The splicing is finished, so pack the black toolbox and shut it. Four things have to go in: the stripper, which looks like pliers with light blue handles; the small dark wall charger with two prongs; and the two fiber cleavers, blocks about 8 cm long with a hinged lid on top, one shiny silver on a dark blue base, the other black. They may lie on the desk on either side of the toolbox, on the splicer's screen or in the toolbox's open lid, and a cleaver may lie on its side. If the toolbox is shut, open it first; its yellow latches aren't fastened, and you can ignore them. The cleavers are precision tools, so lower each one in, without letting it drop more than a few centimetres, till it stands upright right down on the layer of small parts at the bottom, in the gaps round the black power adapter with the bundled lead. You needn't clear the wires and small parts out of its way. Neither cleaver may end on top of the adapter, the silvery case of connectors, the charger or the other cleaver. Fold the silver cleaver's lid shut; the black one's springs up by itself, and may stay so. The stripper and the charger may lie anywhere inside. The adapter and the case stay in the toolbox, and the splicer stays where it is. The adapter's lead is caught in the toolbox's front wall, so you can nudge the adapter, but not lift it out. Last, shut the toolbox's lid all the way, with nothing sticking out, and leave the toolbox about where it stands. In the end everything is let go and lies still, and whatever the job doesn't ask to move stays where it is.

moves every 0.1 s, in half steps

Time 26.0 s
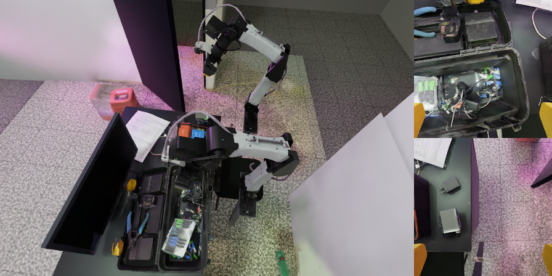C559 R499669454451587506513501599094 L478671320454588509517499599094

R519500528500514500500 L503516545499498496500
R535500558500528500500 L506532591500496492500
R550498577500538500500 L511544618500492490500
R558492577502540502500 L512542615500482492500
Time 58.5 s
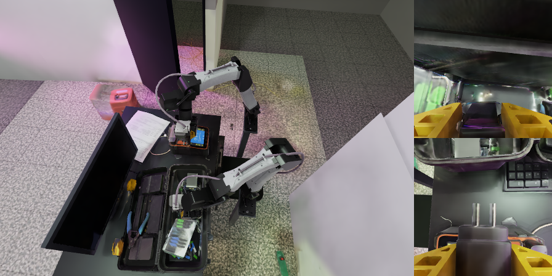C559 R477696370498589454400501506038 L474722297439579494491500600031

hold
hold
hold
hold
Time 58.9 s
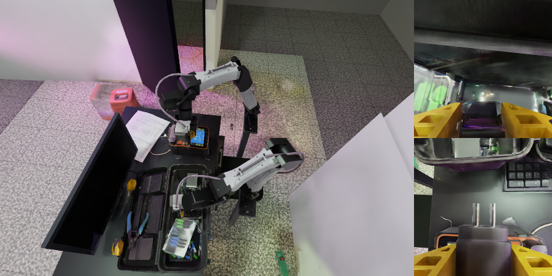C559 R477696370498589454400501506038 L474722297439579493490501599031

hold
L500498502500500500514
L500500502500500500513
L500500502500500500511
L501504504
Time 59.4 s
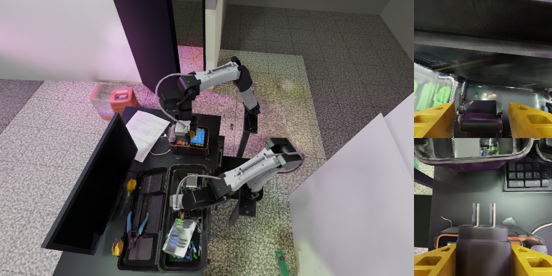C559 R477696370498589454400501506037 L474721296438578492489502599043

L501504504
L501504504
L500504502
L500504500
L504484499
L510464500
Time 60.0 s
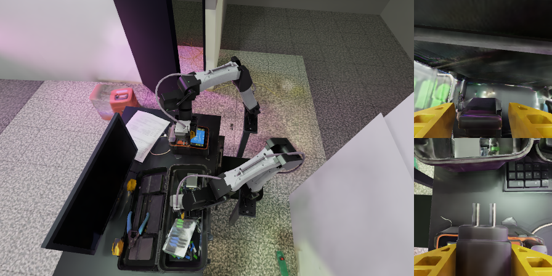C559 R477696370498589454400501506037 L475721296440580492489501599043

L509440498
L503424496
L497414495498502510500
L495408493496504511500
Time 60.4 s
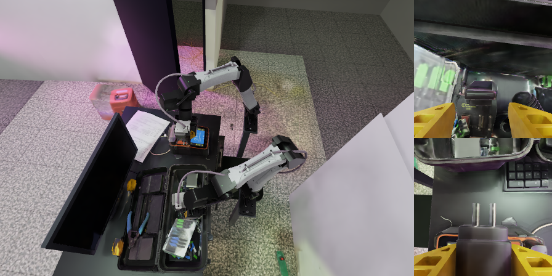C559 R477696370498589454400501506037 L478716297443582493488500599043

L472416486500492502500
L447424479502480490500
L424436471503466482500
L419450468502458478500
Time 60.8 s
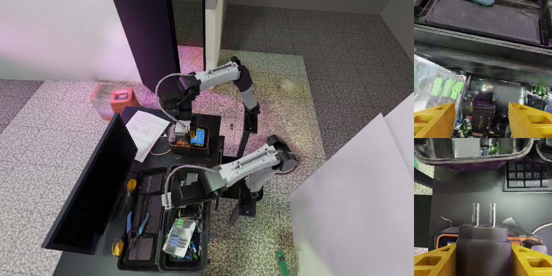C559 R477696370498589454400501506037 L472706295453588492480499598043

L413456464500450480500
L409458464496446481500
L405468467493444484500
L402476468488442487500
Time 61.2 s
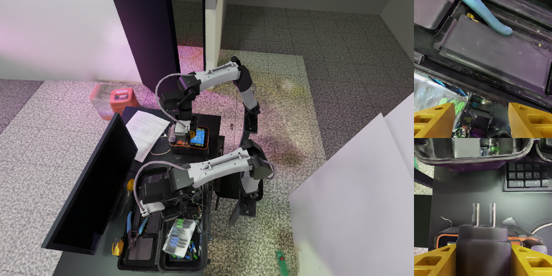C559 R477696370498589454400501506037 L458703292472594483459504591043

L405490473485442491500
L407498475481440494500
L419508478478442498500
L427512479478444500500
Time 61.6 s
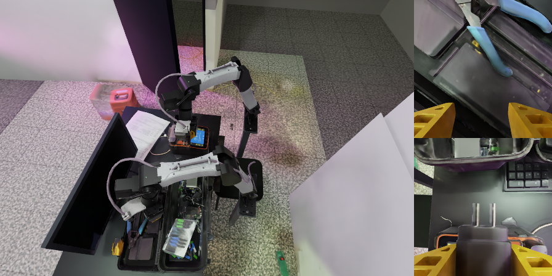C559 R477696370498589454400501506037 L445706290487595471438515577043

L443514481477450502500
L449512480476456506500
L461508482478464508500
L466506485480470506500
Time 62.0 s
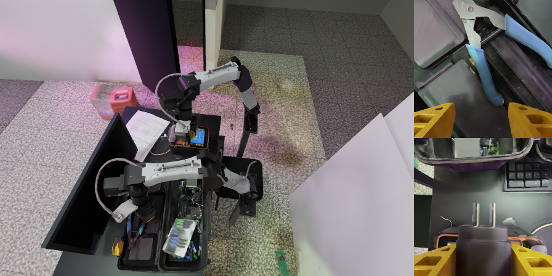C559 R477696370498589454400501506037 L438710288495592461425522562043

L474502489485476505500
L477500491487482506500
L483498493489488506500
L487494493491492506500
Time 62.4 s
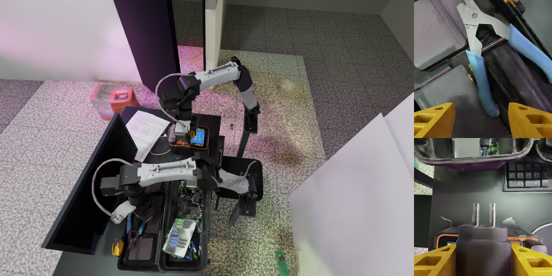C559 R477696370498589454400501506037 L436712288498590457420524555043

L489492496493496505500
L493492496493498503500
L492492498
L492494498
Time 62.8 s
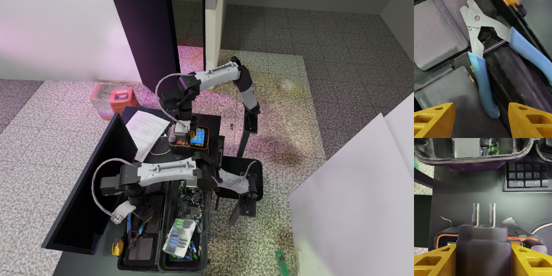C559 R477696370498589454400501506037 L436711287497589455419524553043

L490496498
L494498499
hold
hold
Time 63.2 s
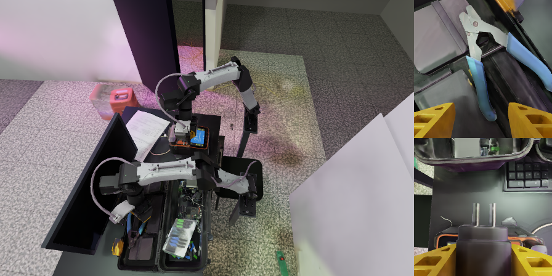C559 R477696370498589454400501506037 L435711287497589454419524553043

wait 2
L501510494
L502518488500500502500
L507528483500500502500
L516528481
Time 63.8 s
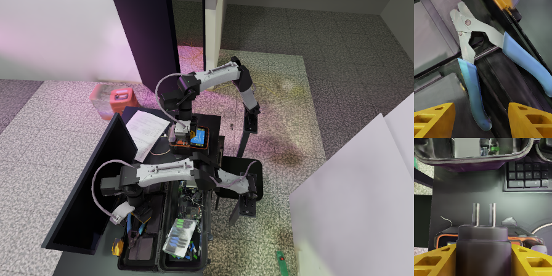C559 R477696370498589454400501506037 L434716287497589454419524553043

L516514479500502502495
L515498474499502506495
L516492473499500506500
L515490474
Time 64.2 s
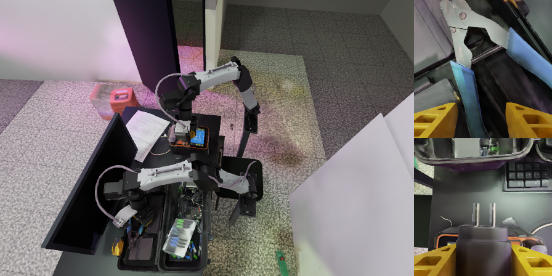C559 R477696370498589454400501506037 L434721285496588453419525553038

L512486480
L512488482
L510488482
L512492480
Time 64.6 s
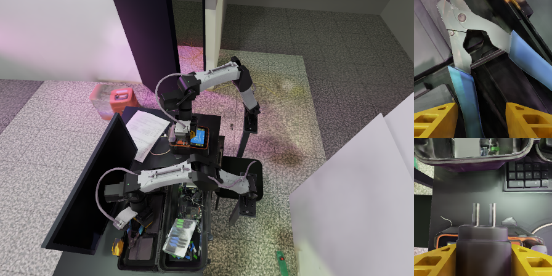C559 R477696370498589454400501506037 L434723284496588453418524552038

L513492478
L513494478
L510494480
L511490484
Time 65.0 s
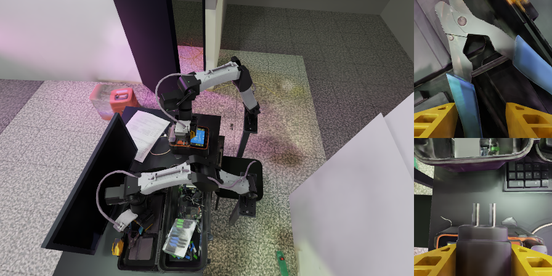C559 R477696370498589454400501506037 L434725282496588453418524552038

L513488486
L513486488
L513486488
L511484488
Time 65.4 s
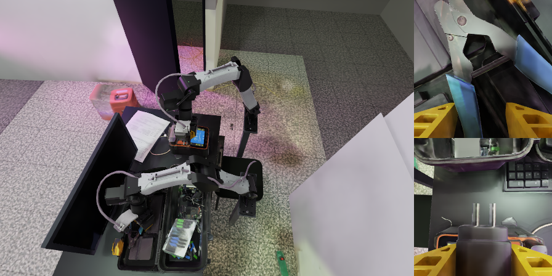C559 R477696370498589454400501506037 L434725282496588453418524552038

L511484488
L508482489
L505482495
L500490500
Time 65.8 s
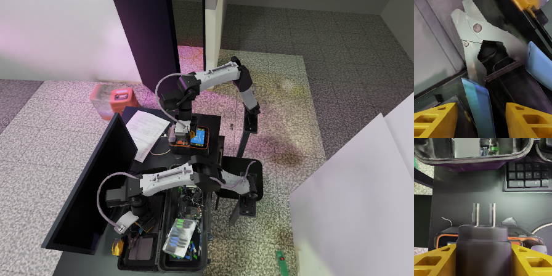C559 R477696370498589454400501506037 L435723280495588453418523552038

L499498504
L499506504
L501506504
L501506504
L499506504
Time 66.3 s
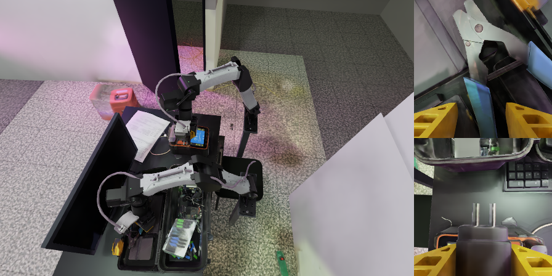C559 R477696370498589454400501506037 L435723280495588453418523553038

L498504502
L498502502
L498502502500500500462
L498502502500500500462
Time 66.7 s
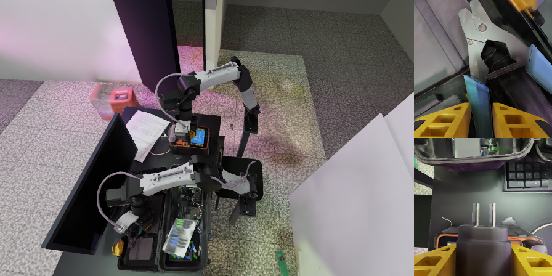C559 R477696370498589454400501506037 L435723280494588453418522553016

L500502500500500500484
L502502498498500498486
L502502498498500498486
L502502498498500498486
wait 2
L494482501
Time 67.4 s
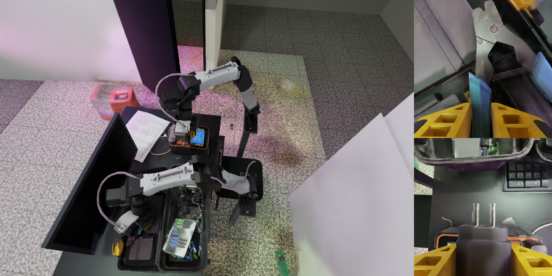C559 R477696370498589454400501506037 L435723280495588454418523553015

L483462503
L475440501499498506490
L470432498498498512490
L505420503497492516490
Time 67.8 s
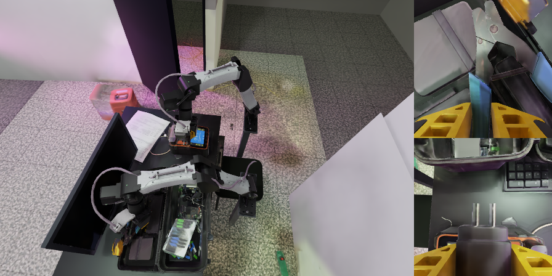C559 R477696370498589454400501506037 L435715280496589454419524553015

L537414507496488520490
L574404508496484522490
L594384508495482526490
L603394504495480527490
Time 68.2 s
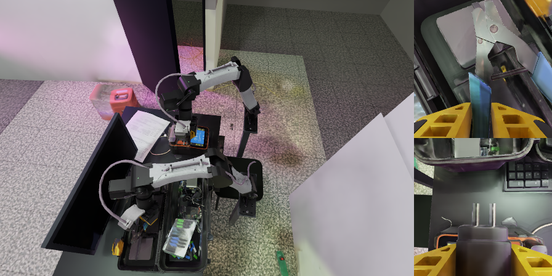C559 R477696370498589454400501506037 L447702282493588453414519548015

L612422500493480525490
L616458499491480523490
L621476495489480522490
L618492493487482522490
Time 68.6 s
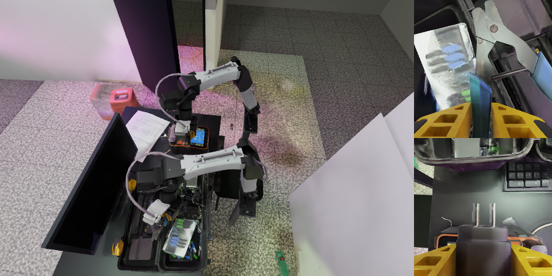C559 R477696370498589454400501506037 L464696284488586451410512542015

L609500493485482524490
L581518492484484521490
L559532489484484519490
L537538489485486513490
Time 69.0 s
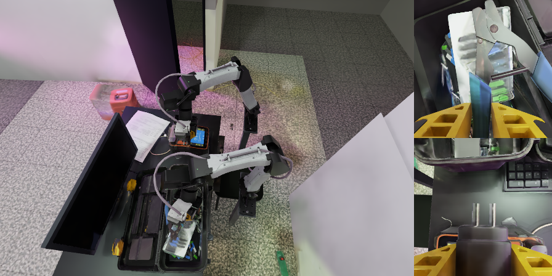C559 R477696370498589454400501506037 L479699284482581445407504536015

L530536492486488509490
L518522491488490510490
L511512494488492510490
L505500495490494508490
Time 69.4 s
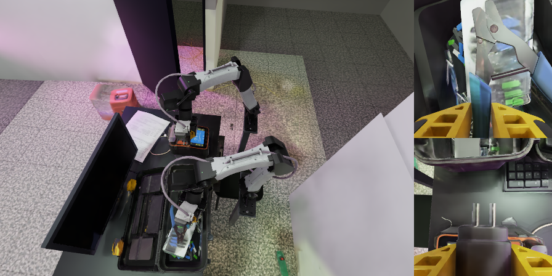C559 R477696370498589454400501506037 L484706283482578440405503532015

L503494496493496507490
L499490496495496507490
L496490497495496507490
L496492497495496507490
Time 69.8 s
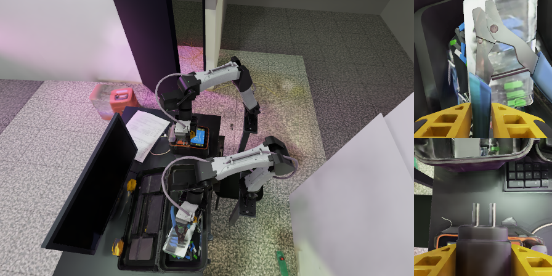C559 R477696370498589454400501506037 L484706283483577439405503531015

L496492497495498507490
L500494498497498505490
L500496500
L500498500
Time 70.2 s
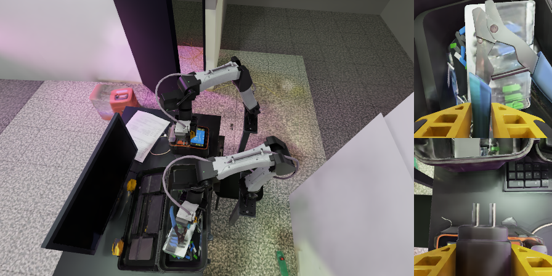C559 R477696370498589454400501506037 L484705283481576438405501530015

hold
hold
hold
L499516506502498502490
L498532510503494505490
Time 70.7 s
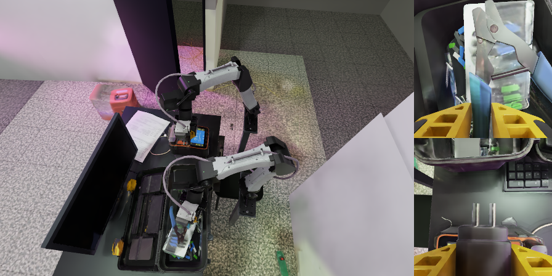C559 R477696370498589454400501506037 L484706283481576438404500529015

L500540510504494503490
L501540506504494501490
L502538502
L500540500
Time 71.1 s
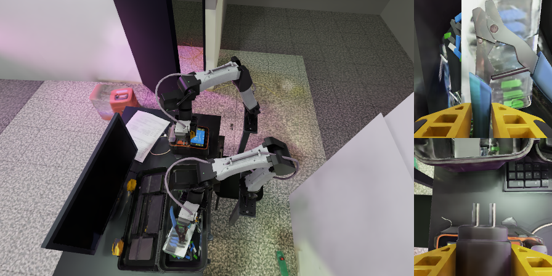C559 R477696370498589454400501506037 L484711284480576438404496527015

L502530500
L502522500501500494490
L500512502501500496514
L500510502501500496512
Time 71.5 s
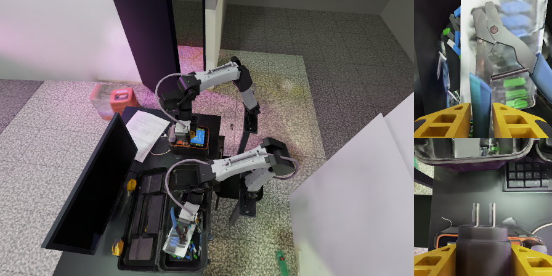C559 R477696370498589454400501506037 L484713284480576438404496527016

L500510500501500496510
L500512502
L500512502
L500510502
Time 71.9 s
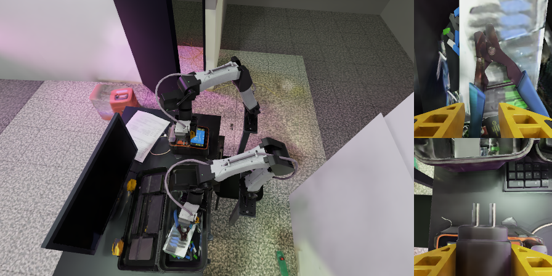C559 R477696370498589454400501506037 L484714284481576437404497526026

L502482509
L505454517
R505500456 L502428523
R508502410502502502490 L490404520500498512500
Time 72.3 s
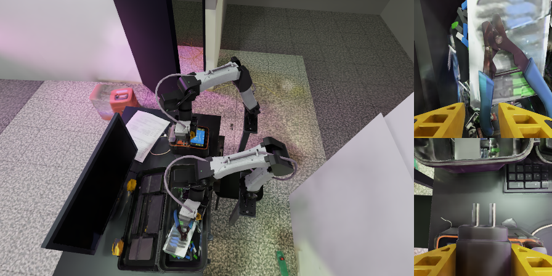C559 R477695367498589454400501505037 L486711287486578439404504528026

R513506372499506504490 L508404489499482516500
R517512365499510506490 L531412457499468516500
R515522385501516504490 L554424435499456516500
R510528398501520504490 L570432424497452514500
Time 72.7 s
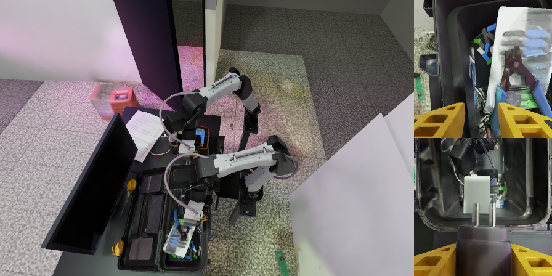C559 R481698344496587451400497503037 L492701281494578438401502512026

R504540419503520505490 L576444423495452513500
R501548435504520503490 L580454426496454511500
R497550455506518501490 L585468429496454507500
R498556469508516500490 L587474434497454505500
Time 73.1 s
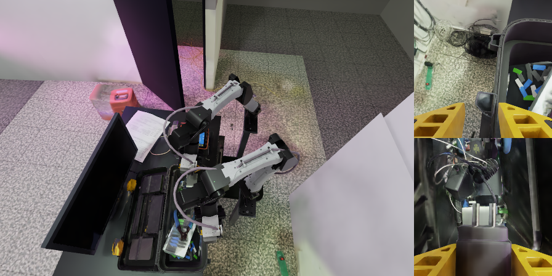C559 R481702333490586450401493507037 L504698270507578437401500488026

R500556482509512498490 L588484438497456505500
R502550488509510498490 L589492440497456505500
R503538496509508498490 L594502445497456504500
R502530500507506497490 L596512450498458502500
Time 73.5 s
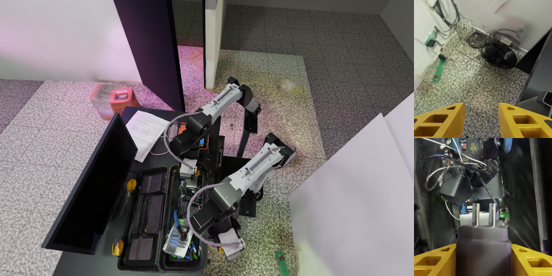C559 R481706330489587451401493510038 L521698258525577441409498458026

R502526500507506497490 L596516458500460498500
R502524502507506497490 L593516463500464498500
R504524503507506497490 L580516469500470498500
R502524500507504497490 L573518474503474496500
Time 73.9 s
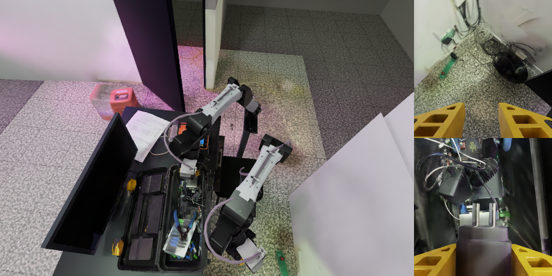C559 R481707330489587452401493512038 L535700252537576447421496439026

R504522501505504497490 L559514479505480497500
R502514500 L552512484505482497500
R502504500 L537510489503488496500
L528508491502492498500
